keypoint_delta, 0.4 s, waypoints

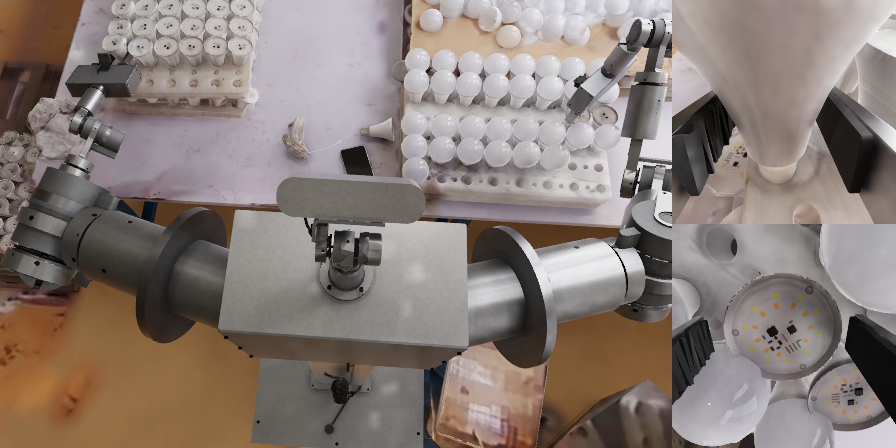R 642 1214 775, 0 100 0, 75 0 66, 73. L -595 1212 953, 9 34 94, 99 -9 -7, 41. Camera 1370, 0 94 35, 100 0 0

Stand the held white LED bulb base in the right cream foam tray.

R425442496485496517491502494 L521469440459503503541496497
